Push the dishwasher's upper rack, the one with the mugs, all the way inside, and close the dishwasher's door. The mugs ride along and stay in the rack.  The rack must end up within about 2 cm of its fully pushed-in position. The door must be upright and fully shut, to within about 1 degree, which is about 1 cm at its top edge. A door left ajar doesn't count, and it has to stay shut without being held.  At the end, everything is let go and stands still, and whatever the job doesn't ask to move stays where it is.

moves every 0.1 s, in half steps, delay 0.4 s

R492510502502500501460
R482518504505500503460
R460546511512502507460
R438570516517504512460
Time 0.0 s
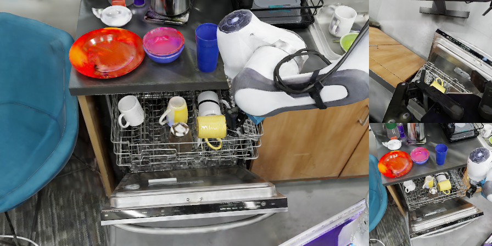C552 R549704408527596503420524445088e619595337

R415600524524506515460
R400620531529506518460
R391632533531508519460
R385638535530508522460
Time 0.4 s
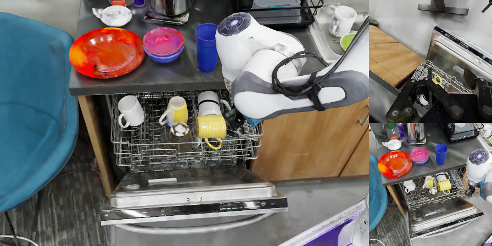C552 R546707409524597505419523446062e618595339

R381642534528508522469
R375642535526508525478
R371642536524508525487
R369646538524510525500
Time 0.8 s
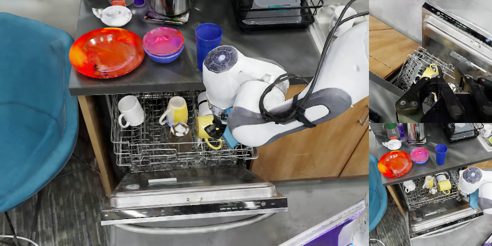C552 R533723413516597520416524451026e609596349

R378654539524508523500
R388660538525508521500
R408664536524506517500
R424664536525506513500
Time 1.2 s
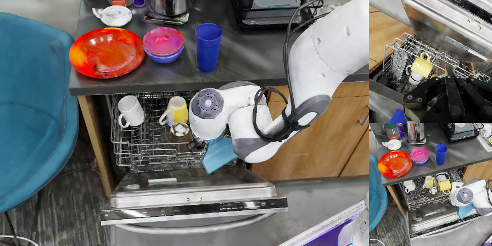C552 R516745418505593537412522458000e594604371

R447642545523504509500
R459620553520502506500
R468580573515502505500
R472550591511500504500
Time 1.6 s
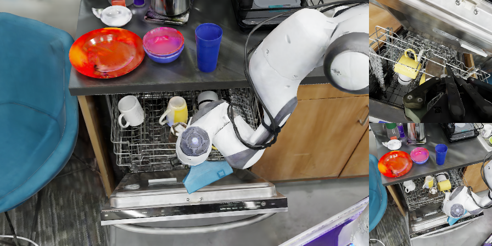C552 R506764420498589546410518462000e580617384

R474522590509500504500
R475508580507500504500
R478502567
R483502559
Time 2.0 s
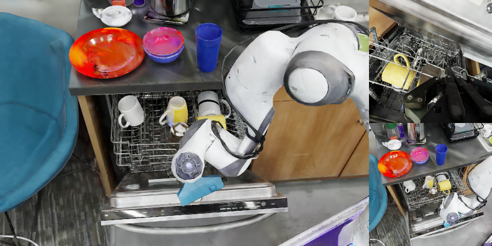C552 R502782426498585553409520464000e569631390

R484504573502494501500
R484506592502494501500
R484508619511494502500
R483510639519496502500
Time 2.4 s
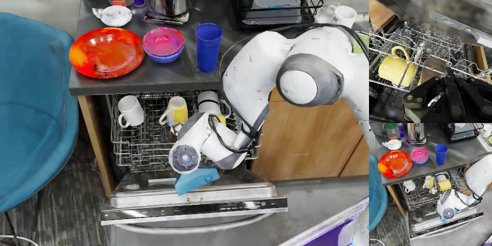C552 R500783437498583556408520467000e568635393

R482510652529496502500
R483510656537496502500
R482512654544498502500
R483512650546500504500
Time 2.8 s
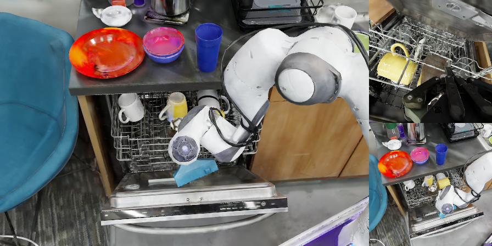C552 R499783447497582558408520467000e568638395

R482512646548500503500
R481514642546500504500
R482514634544500504500
R484514625540500505500
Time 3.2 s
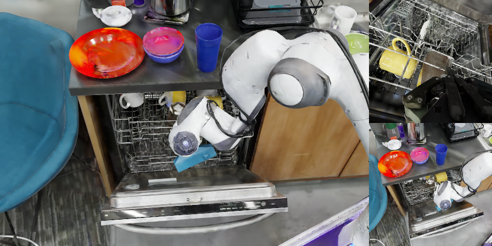C552 R498783464495573569408524468000e567643398

R485514604532500505500
R485514586525498502500
R486512565517498502500
R487508550511498502500
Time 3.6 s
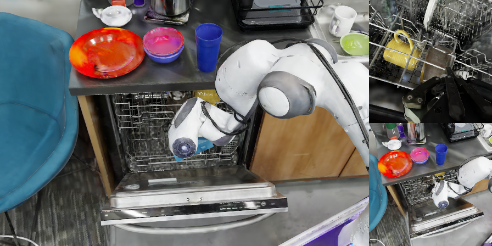C552 R497783482495557582408529474000e563652399

R487504540509498502500
R488502536507498503500
R489502533504496501500
R489502533
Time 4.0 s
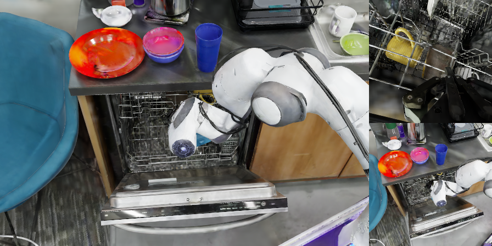C552 R497784493495548587407531478000e562660401

R490502529
R491502525
R491502523
R490502521
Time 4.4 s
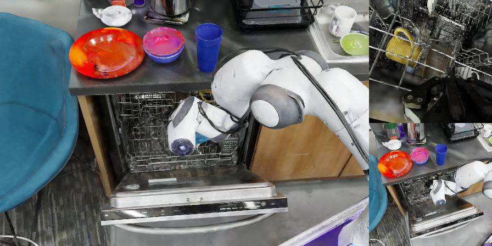C552 R496784495495547588407531479000e562662401

R492502518
R495502513
R496502511
R498502511
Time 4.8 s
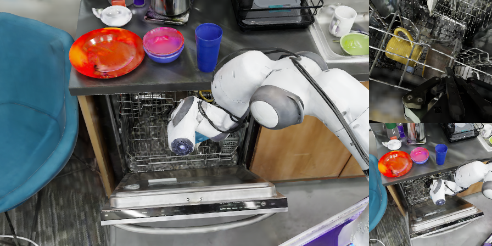C552 R496784496495546588407530479000e562663401

R499502513
R498500499498500500500
R499498486496500499500
R498492447485500499500
R499486408477500497500
R504472355464502496500
R513456316455502494500
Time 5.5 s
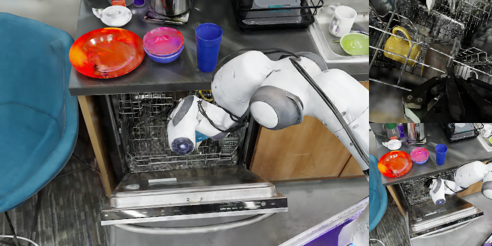C552 R495784497494546588407530478000e562663401

R526438293449502493500
R541426285445502492500
R554422282444504490500
R563424282444504488500
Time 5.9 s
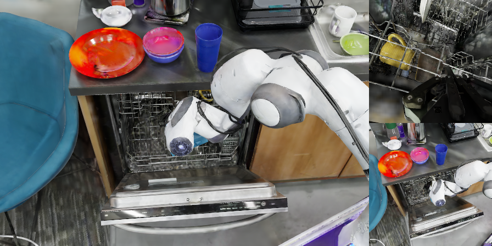C552 R491786484492557582408526472000e562657400

R567432281450502489500
R566442279454500488500
R568454279460500489500
R568464279467502489500
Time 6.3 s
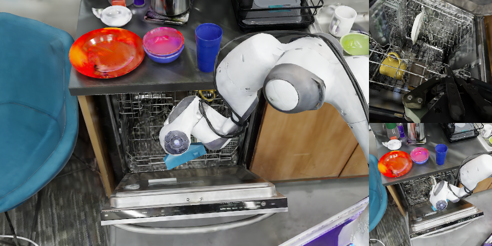C552 R490780461492575566408520467000e566643397

R569472283473502490500
R570478287475502489500
R569482291479502490500
R567482294481504490500
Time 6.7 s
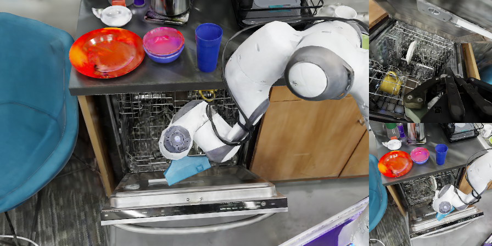C552 R491774432493588547408513462000e571630392

R565494300484504491500
R565506309486504491500
R562542342490506492500
R558572370492506492500
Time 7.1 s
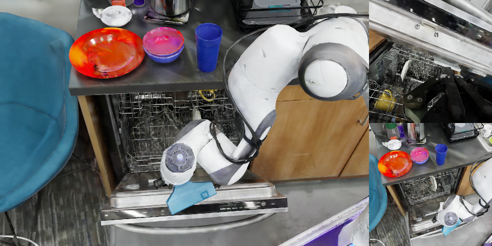C552 R494773398494594533409509459000e572624385

R550610413494506493500
R541642445497504495500
R529662475497504497500
R520670487499504496500
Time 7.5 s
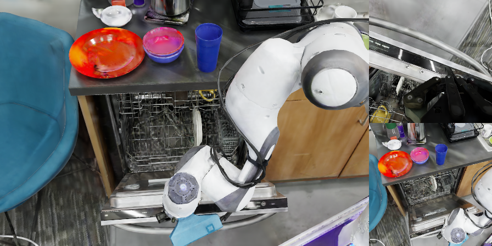C552 R497776376495596526409507458000e569624381

R513656493
R507638494
R502592510
R500552525
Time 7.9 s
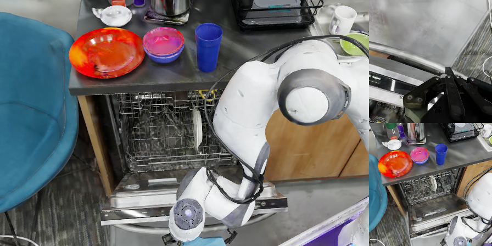C552 R502797368497597524409507459000e559637381

R498506544
R500474553
R502438571504500499500
R509408590506500499500
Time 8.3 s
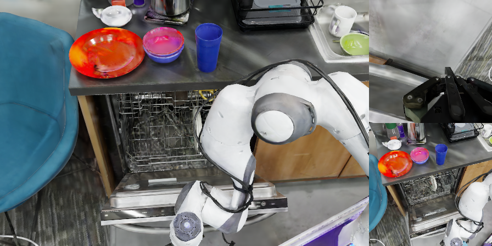C552 R502813370499597523409508459000e553651383

R511382619510500498500
R517366636511502495500
R525364646513502493500
R532370649513502493500
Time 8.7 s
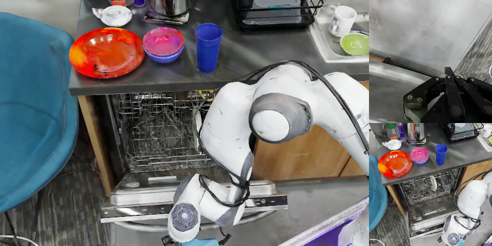C552 R499813377497597523409506460000e554652386

R536384646512502491500
R538396639510502491500
R539412635508502490500
R536422631508502490500
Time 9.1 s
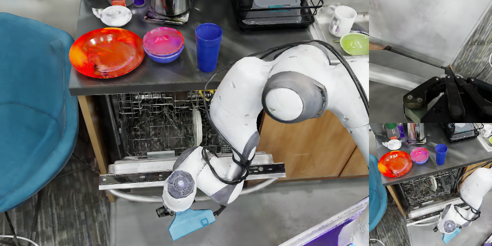C552 R494798397494596526409506459000e561643390

R528432631506502490500
R522438630506502490500
R519452617506504490500
R518462603506504490500
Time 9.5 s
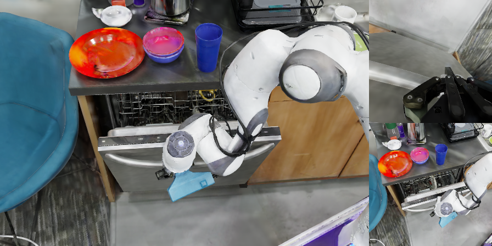C552 R494783422494595531409507460000e570635395

R514476579504502491500
R510486561502502491500
R509496539500502492500
R510502524498504490500
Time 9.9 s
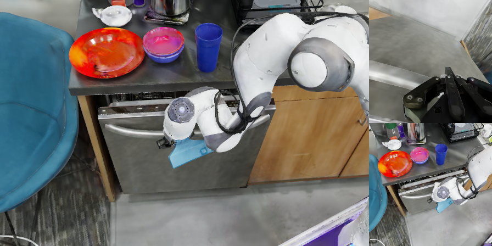C552 R494774445494593535409509460000e575633399

R509502512498504490500
R510500506498504490500
R510496508498504492500
R509490512498504492500
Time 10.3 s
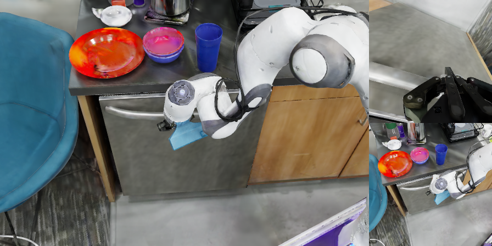C552 R494770458493592538409510460000e577634402

R511488512498504492500
R511488512500504492500
R511488512501504494500
R511488512501504494500
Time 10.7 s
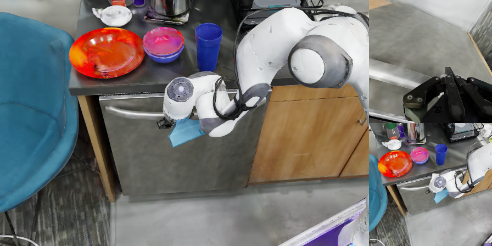C552 R494771460494593537409510460000e577635403

R511488512501504494500
R511488512501504494500
R511488512501504494500
R511488512501504494500
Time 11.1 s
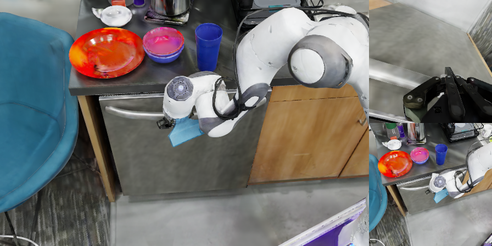C552 R494771460494593537409510460000e577635402

R511486495501504494500
R513482476501504494500
R517468430501504494540
R520456382501504494540
R527428348502504491540
R539402331502504491540
R550400359504506489540
R559408392504508489540
R564438430504508489540
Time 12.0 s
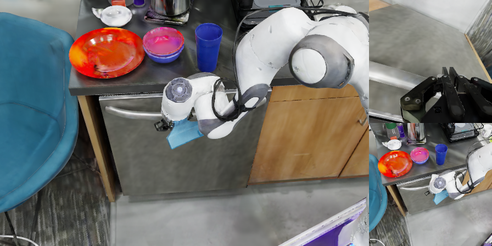C552 R492769454493593536409509459015e577633401

R563466451502508489540
R559486462500510490534
R552494466500510490526
R548496468500508490518
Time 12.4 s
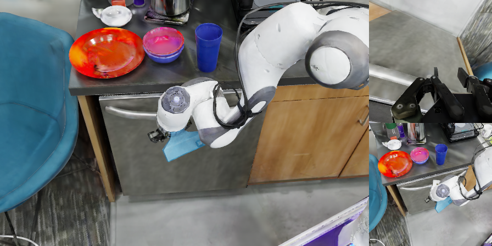C552 R490758438492593537410509458049e579623392

R545494471500508490509
R538492471500506492500
R527492475501504494500
R516496482
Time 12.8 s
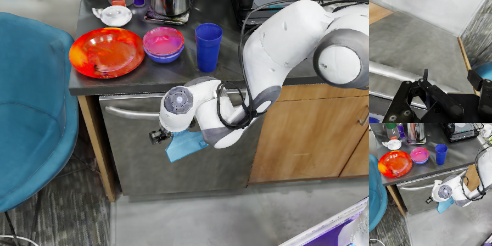C552 R492755436493593537409510459083e581619389

R508498490
hold
R497506503
R495506503
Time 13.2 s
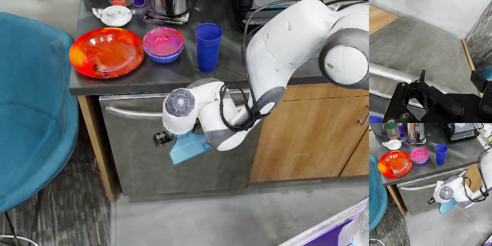C552 R497754433498593538409513462088e582617387

R495506503
R495506503
R495506503
R495506503
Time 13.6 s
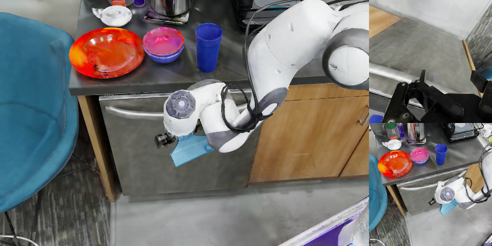C552 R498754432498593538409514462088e582616386

R495506503
R495506503
R495506503
R493504504
R493502506
R495502505
R497500503
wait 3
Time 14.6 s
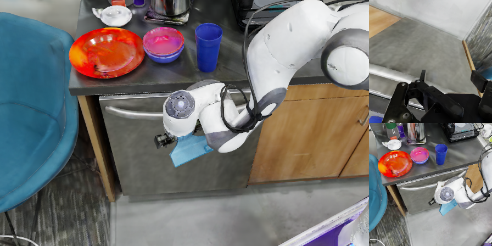C552 R498754432498593537409514462088e582616386

hold
hold
hold
hold
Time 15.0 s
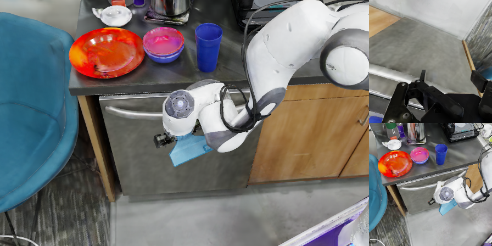C552 R497755432498593537409513462088e582617387

hold
hold
hold
hold
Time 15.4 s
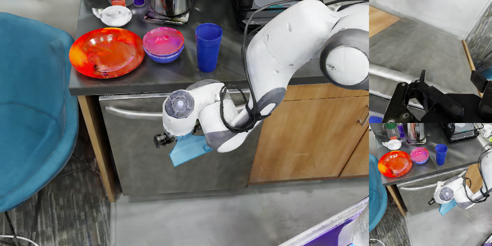C552 R497755432498593537409513462088e582617387

hold
hold
hold
hold
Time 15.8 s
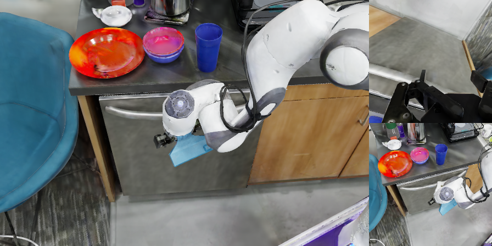C552 R497755432498593537409514462088e582617387

done
